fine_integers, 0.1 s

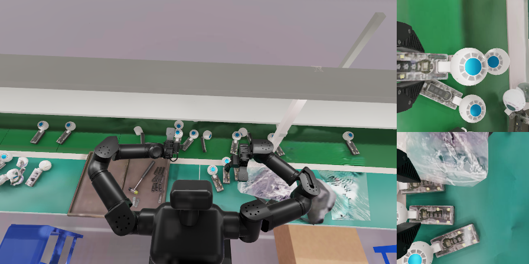R 363 -248 127, 9 0 -100, 2 100 0, 61. L 542 111 87, 52 -5 -85, -7 -100 1, 43. Camera -179 -20 1342, 55 -1 -83, 2 -100 2
36263,-24761,12679,320,30508,-21,6072,54194,11083,8708,29924,-1073,8507,4279

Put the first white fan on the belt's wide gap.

36264,-24767,12693,324,30504,-31,6160,58917,15752,7462,29925,-1216,8615,2686
